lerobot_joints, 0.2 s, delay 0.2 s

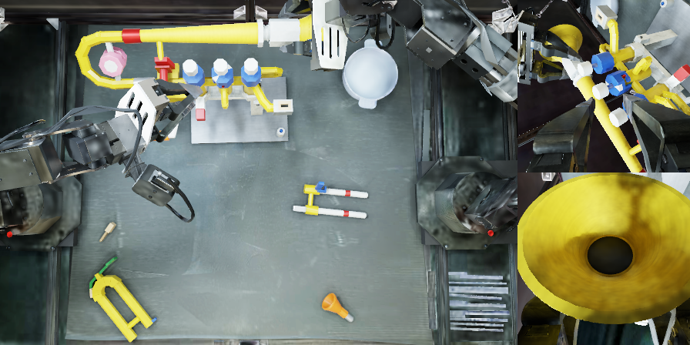R joints -41 5 -5 14 62 133, 279 -60 262, 14 49 -86, -99 -2 -17, 42. L joints 12 -21 26 31 36 51, 155 85 310, 44 -69 -57, -31 47 -82, 28. Camera 1 -5 857, 8 -2 -100, 0 -100 2
{"right_j1.pos": -41.5, "right_j2.pos": 5.3, "right_j3.pos": -5.4, "right_j4.pos": 14.1, "right_j5.pos": 62.0, "right_j6.pos": 132.7, "right_grip.pos": 67, "left_j1.pos": 11.8, "left_j2.pos": -21.4, "left_j3.pos": 26.3, "left_j4.pos": 31.5, "left_j5.pos": 35.5, "left_j6.pos": 50.7, "left_grip.pos": 46}

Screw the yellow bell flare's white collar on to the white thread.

{"right_j1.pos": -47.2, "right_j2.pos": 15.1, "right_j3.pos": -19.7, "right_j4.pos": 28.6, "right_j5.pos": 81.0, "right_j6.pos": 132.7, "right_grip.pos": 0, "left_j1.pos": 11.8, "left_j2.pos": -21.4, "left_j3.pos": 26.3, "left_j4.pos": 31.5, "left_j5.pos": 35.5, "left_j6.pos": 50.7, "left_grip.pos": 46}
